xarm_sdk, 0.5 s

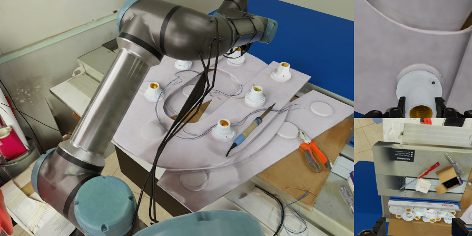R 376 -332 476, 50 -1 -87, -2 100 -3, 88. L 882 486 125, 33 5 -94, -13 99 0, 43. Camera -121 -10 768, 55 46 -70, 64 -77 0
right.set_servo_cartesian([376.4, -332.2, 476.0, -178.1, 30.0, -177.8])
right.set_gripper_position(850)
left.set_servo_cartesian([882.2, 486.5, 125.0, 179.8, 19.7, -172.7])
left.set_gripper_position(417)

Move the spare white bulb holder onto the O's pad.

left.set_servo_cartesian([882.3, 486.5, 120.2, 179.8, 19.7, -172.8])
left.set_gripper_position(247)
